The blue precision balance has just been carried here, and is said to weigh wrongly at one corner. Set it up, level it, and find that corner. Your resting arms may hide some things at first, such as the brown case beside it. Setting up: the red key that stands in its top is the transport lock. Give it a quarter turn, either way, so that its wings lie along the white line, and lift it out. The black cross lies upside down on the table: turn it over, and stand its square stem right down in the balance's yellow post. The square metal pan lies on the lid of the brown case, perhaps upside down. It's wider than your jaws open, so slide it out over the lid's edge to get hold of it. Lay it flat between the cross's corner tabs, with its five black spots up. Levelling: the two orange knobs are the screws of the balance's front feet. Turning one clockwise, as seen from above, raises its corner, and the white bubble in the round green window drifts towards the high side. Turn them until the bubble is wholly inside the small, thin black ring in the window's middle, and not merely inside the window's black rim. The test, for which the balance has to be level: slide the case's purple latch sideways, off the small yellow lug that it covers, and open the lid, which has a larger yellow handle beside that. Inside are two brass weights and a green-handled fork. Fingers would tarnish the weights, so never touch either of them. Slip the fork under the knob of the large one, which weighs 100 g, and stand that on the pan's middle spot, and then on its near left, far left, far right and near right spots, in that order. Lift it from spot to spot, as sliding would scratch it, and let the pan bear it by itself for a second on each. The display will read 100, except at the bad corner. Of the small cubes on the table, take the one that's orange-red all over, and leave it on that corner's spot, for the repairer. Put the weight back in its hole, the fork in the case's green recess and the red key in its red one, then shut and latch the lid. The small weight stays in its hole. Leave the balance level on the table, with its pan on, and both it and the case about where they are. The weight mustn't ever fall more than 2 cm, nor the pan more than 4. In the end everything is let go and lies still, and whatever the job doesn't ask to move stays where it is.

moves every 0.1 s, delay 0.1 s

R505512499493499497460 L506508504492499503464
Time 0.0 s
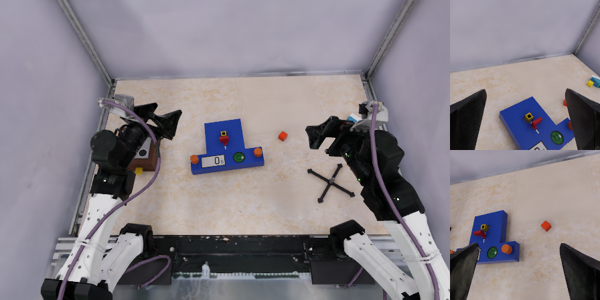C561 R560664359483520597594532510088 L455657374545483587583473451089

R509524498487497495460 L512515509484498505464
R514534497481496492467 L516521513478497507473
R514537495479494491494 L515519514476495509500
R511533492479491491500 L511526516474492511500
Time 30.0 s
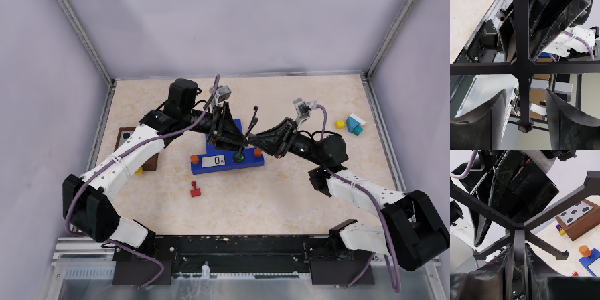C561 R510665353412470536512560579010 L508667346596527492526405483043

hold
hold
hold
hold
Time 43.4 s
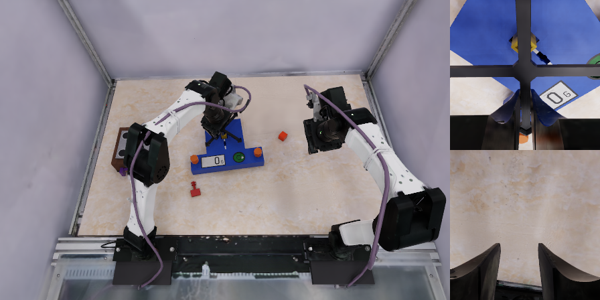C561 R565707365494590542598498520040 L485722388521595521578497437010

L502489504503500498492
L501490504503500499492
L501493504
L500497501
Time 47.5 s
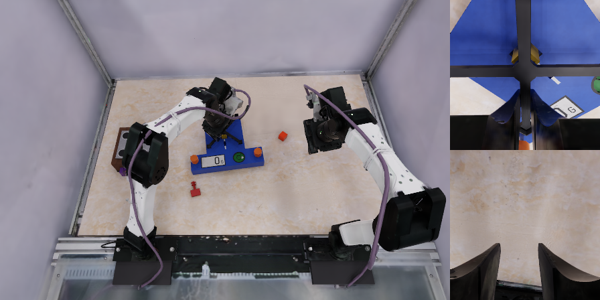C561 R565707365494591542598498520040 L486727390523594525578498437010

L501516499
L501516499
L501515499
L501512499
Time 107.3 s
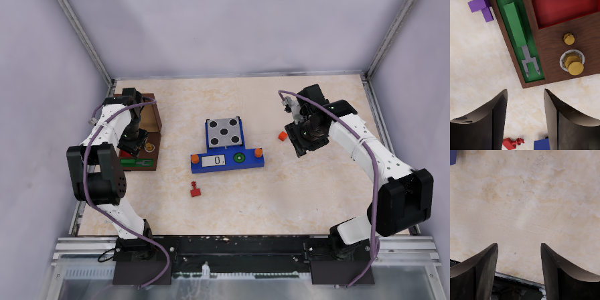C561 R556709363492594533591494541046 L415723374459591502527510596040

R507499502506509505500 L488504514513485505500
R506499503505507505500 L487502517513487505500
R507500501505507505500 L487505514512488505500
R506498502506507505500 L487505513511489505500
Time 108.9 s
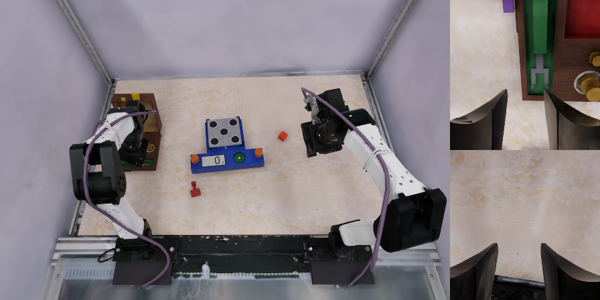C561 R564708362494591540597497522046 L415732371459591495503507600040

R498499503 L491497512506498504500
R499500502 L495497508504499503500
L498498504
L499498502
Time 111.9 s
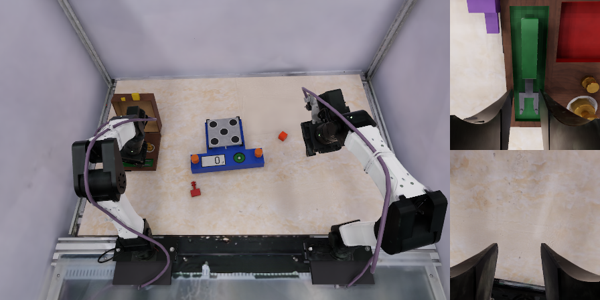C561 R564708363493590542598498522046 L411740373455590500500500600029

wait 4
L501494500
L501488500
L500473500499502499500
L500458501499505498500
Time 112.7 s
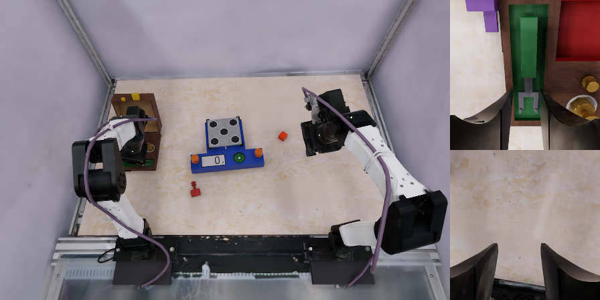C561 R564708363493590542598498522046 L412740373456590499500501600029

L499457502497513496500
L498463500496519494500
L498473496493524492500
L499480494491527491500
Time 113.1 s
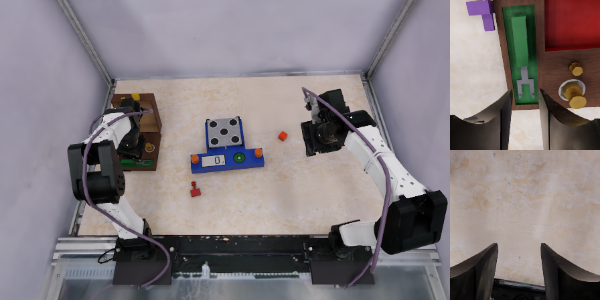C561 R564708363493590542598498522046 L411732374459591501510503599029

L500481497492529491500
L500482499493530491500
L499484500494530491500
L499486500494531491500
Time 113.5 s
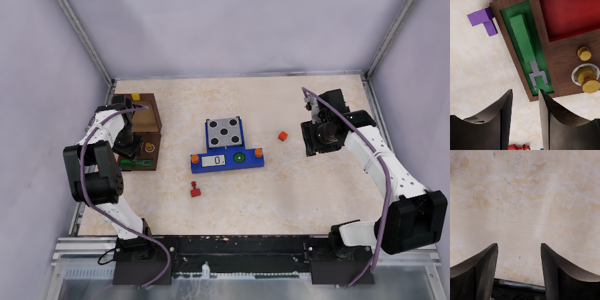C561 R564708363493590542598498522046 L411729372468595502534510594029

L499488499495531491500
L499490499495532491500
L499491500496532491500
L499491501497532492500
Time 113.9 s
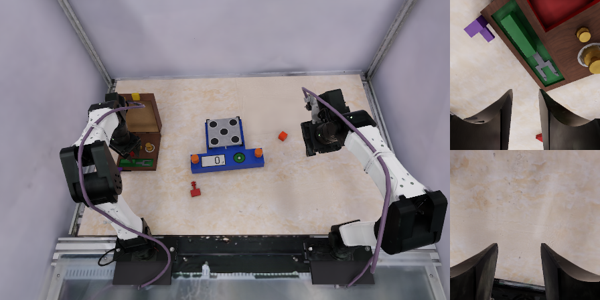C561 R564708363493590542598498522046 L410726371476597505558510581029

L498491502498532492500
L499491502499532493500
L498492503500532493500
L498492503500532493500
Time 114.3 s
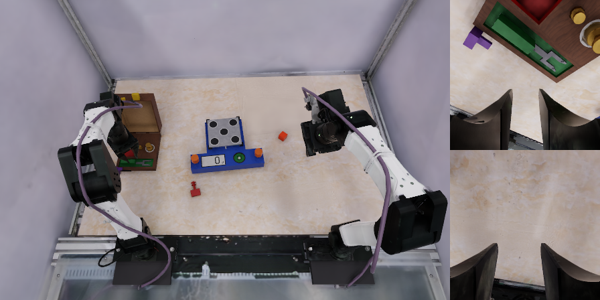C561 R564708363493590542598498522046 L409725370485599507579508561029

L498493504501532493500
L498493504501533493500
L498493504502533493500
L498493504503533494500
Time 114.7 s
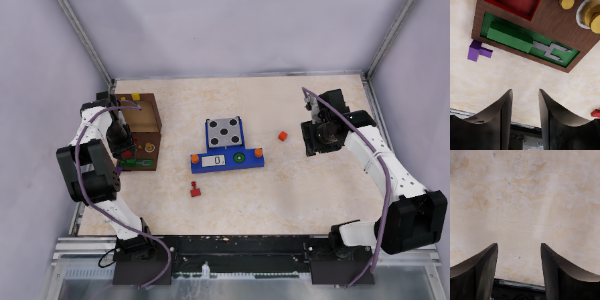C561 R564708363493590542598498522046 L407725370493599509593504536029

L498494505503532494500
L499494506504532494500
L499494506504532493500
L499494506505532493500
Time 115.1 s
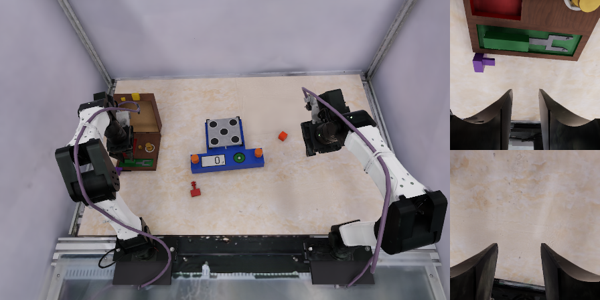C561 R564708363493590542598498522046 L406725369500599511600499509029

L499495506505532493500
L500495506506532493500
L501496506506533493500
L501497507506533493500
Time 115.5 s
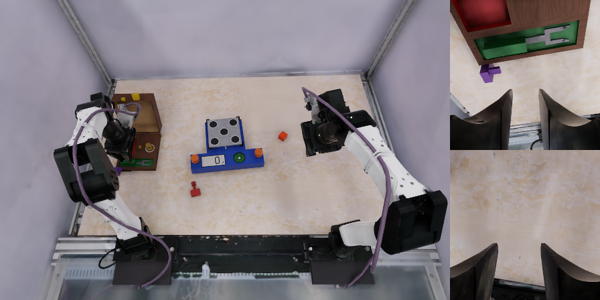C561 R564708363493590542598498522046 L405725369508599512598494481029

L501497506506532493500
L502498506506532493500
L502498506507532493500
L503498507507532493500
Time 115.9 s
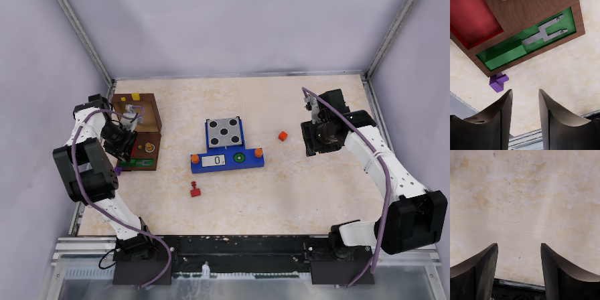C561 R564708363493590542598498522046 L403726370516598512588491454029

L503499507507532492500
L504500506507532492500
L504500506508532492500
L504499507509532492500
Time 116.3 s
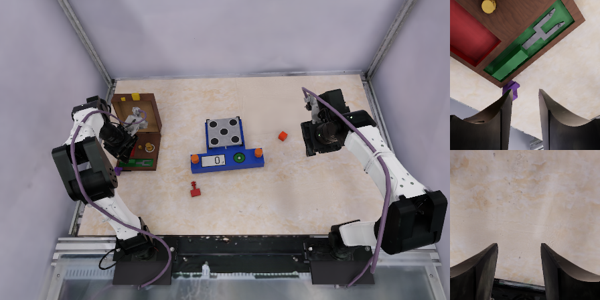C561 R564708363493590542598498522046 L402728371523597512571491430029

L506499506509532491500
L506500505508531491500
L507502505507531490500
L507501505508531490500
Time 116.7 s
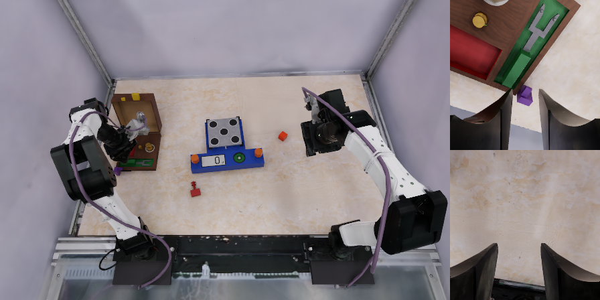C561 R564708363493590542598498522046 L401729373530595510549494413029

L508501506508531490500
L507499507509531490500
L507498508510531490500
L507498507510531490500
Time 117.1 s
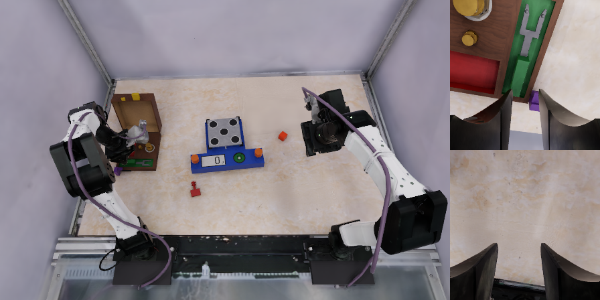C561 R564708363493590542598498522046 L401732374537593505522496403029

L508496505507523491500
L508494504505515493500
L509492503503508494500
L509492502502504494500
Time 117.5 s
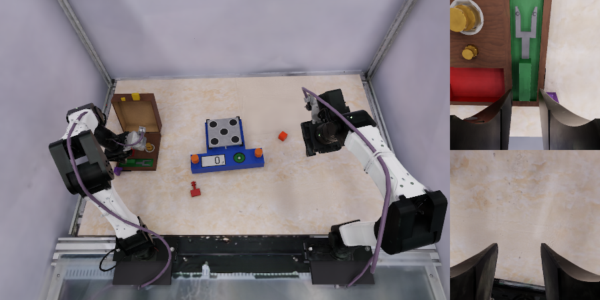C561 R564708363493590542598498522046 L401733375541591502501501400029

L508492502501502494500
L508492502501501495500
L507493502501500495500
L505497500500500497500
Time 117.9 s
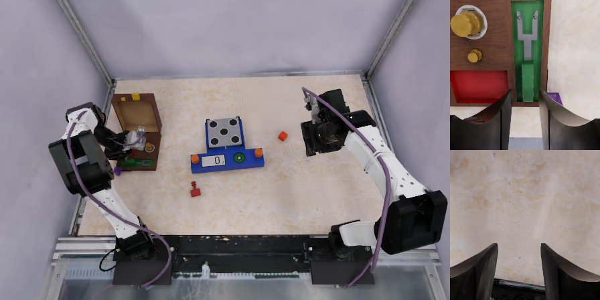C561 R564708363493590542598498522046 L402732376544590502499503400029

L503498499
hold
hold
hold
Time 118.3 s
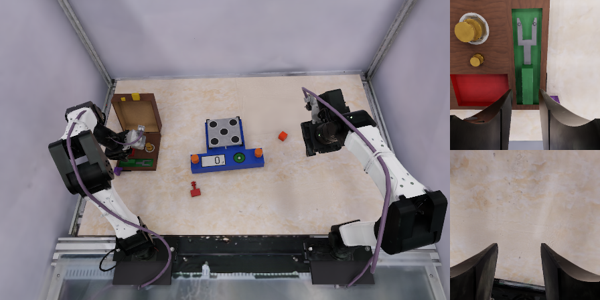C561 R564708363493590542598498522046 L403731375546589502499503400029

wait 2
L499507500
L499513500
L498517499
L499520499
L499520498499500501500
L498515499
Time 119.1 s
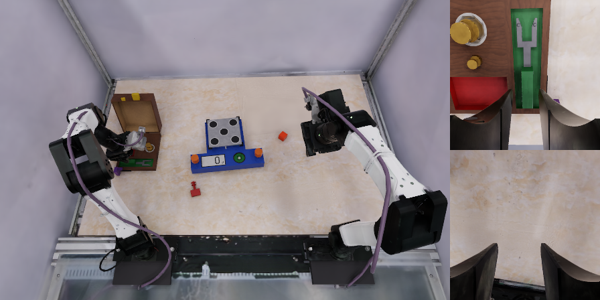C561 R564708363493590542598498522046 L403733375546589501499502400029

L498514500
L498514498
L499516497
L499517497
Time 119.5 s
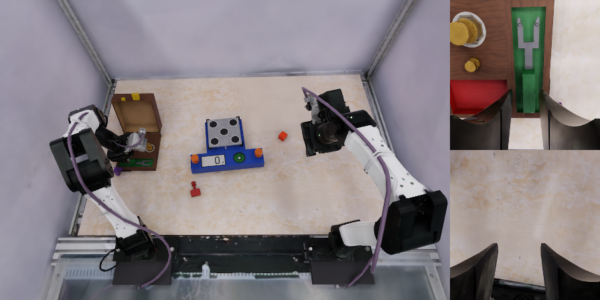C561 R564708363493590542598498522046 L403736376546589501499502400029

L498514498
L498511498
L498508498
L499507497
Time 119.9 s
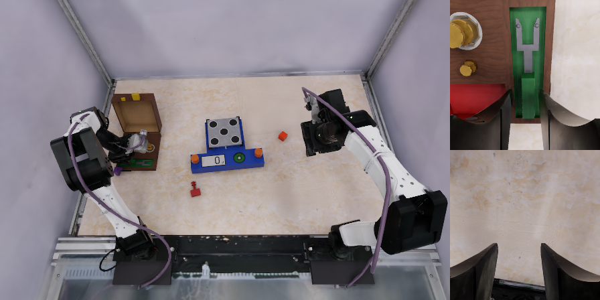C561 R564708363493590542598498522046 L403738376546589501499502400029

L499507497
L499507497
L499505497
L498503499
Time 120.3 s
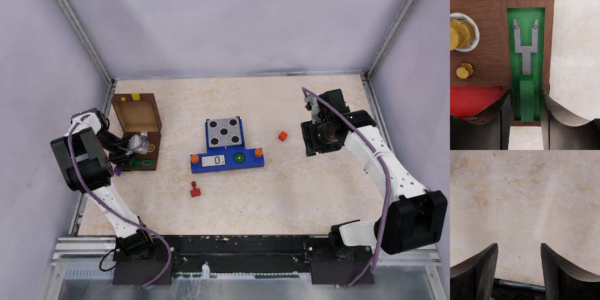C561 R564708363493590542598498522046 L404739375547589501499502400029

L498501500
L498500500
L498500499
L498500499
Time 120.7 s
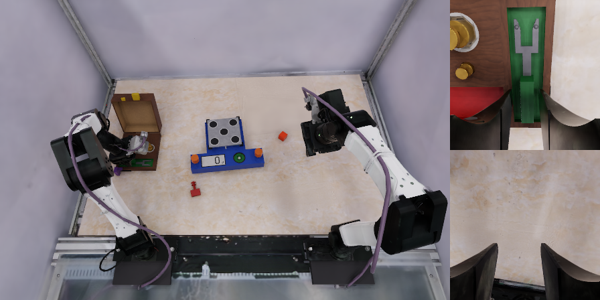C561 R564708363493590542598498522046 L403740375546589502499503400029

hold
hold
hold
hold
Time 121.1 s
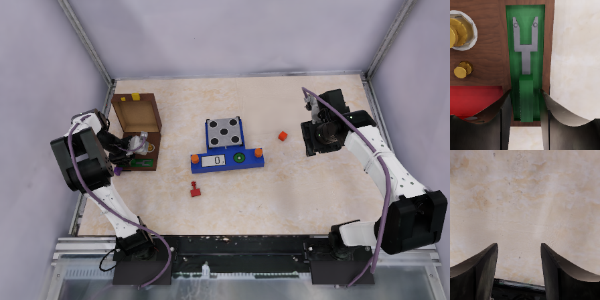C561 R564708363493590542598498522046 L403740375545589501499502400029

hold
L501500499499500501472
L501500500499500501472
L501500500500500500482
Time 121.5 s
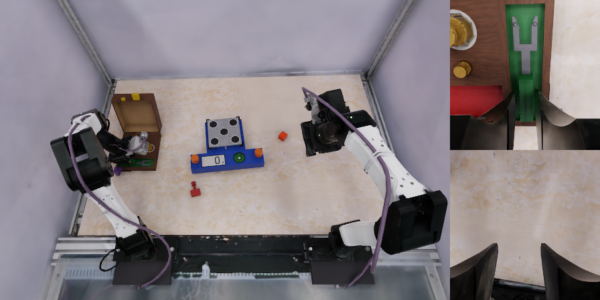C561 R564708363493590542598498522046 L403740375545589501498502400016

L501499500500500500488
L501500500500500500488
L501500500500500500488
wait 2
L501495500
L501491500
L501476498499495500490
L501461495499491501490
L502454493500483501490
